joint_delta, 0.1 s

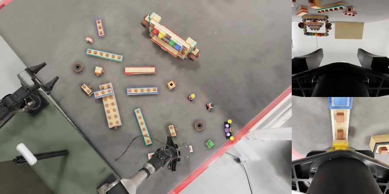R joints -6 104 -55 -24 29 45, 373 -381 42, 30 -18 -94, 52 85 1, 30. L joints 2 1 2 -3 13 1, 182 304 171, 99 2 -13, -2 100 -4, 86. Camera 304 -226 1498, 10 10 -99, 74 -68 0

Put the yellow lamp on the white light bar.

R497513501500506501488
